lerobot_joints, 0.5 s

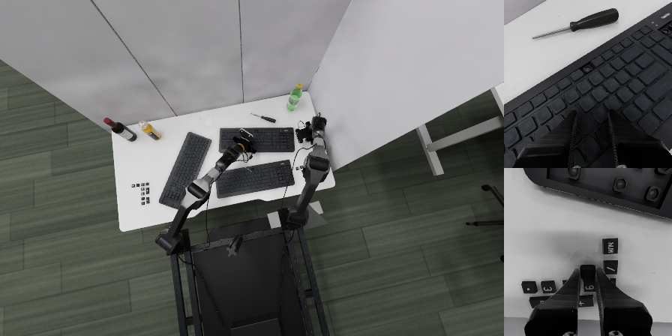R joints -24 131 -99 -4 62 -114, 403 -493 25, -4 -1 -100, 100 5 -4, 15. L joints -48 149 -124 3 24 -1, 456 -167 25, 46 -48 -75, -72 -70 0, 32. Camera 49 -102 1230, 20 -4 -98, -19 -98 0
{"right_j1.pos": -23.7, "right_j2.pos": 131.4, "right_j3.pos": -98.6, "right_j4.pos": -3.9, "right_j5.pos": 62.4, "right_j6.pos": -114.5, "right_grip.pos": 15, "left_j1.pos": -47.6, "left_j2.pos": 149.3, "left_j3.pos": -123.6, "left_j4.pos": 3.2, "left_j5.pos": 24.5, "left_j6.pos": -1.0, "left_grip.pos": 33}

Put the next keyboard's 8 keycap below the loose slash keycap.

{"right_j1.pos": -23.7, "right_j2.pos": 132.0, "right_j3.pos": -97.6, "right_j4.pos": -4.1, "right_j5.pos": 60.6, "right_j6.pos": -114.2, "right_grip.pos": 11, "left_j1.pos": -47.4, "left_j2.pos": 150.2, "left_j3.pos": -125.0, "left_j4.pos": 2.7, "left_j5.pos": 26.9, "left_j6.pos": -0.1, "left_grip.pos": 32}
